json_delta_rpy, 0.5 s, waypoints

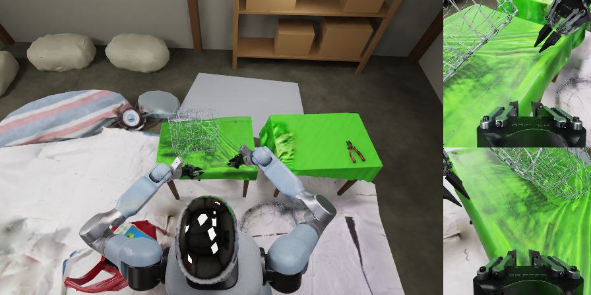R 603 -44 50, 32 56 -77, 89 -45 4, 20. L 546 110 56, 41 -58 -70, -82 -57 0, 23. Camera -96 -44 1261, 56 3 -83, 2 -100 -3

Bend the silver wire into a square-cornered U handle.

{"right": {"position": {"x": 7.6, "y": 5.2, "z": -9.0}, "rotation": {"roll": -3.2, "pitch": 4.1, "yaw": 7.3}}, "left": {"position": {"x": 0.2, "y": 0.4, "z": -0.1}, "rotation": {"roll": 0.1, "pitch": 0.0, "yaw": 0.0}}}
